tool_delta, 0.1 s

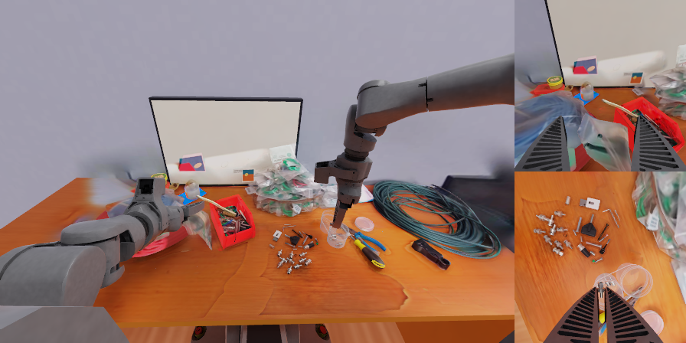R 258 477 493, 0 100 0, 31 0 95, 11. L -227 404 491, 0 48 88, 100 -1 0, 119. Base. Camera 575, 0 50 86, 100 -1 0

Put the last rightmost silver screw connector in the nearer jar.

R495505501500500502496 B500500500
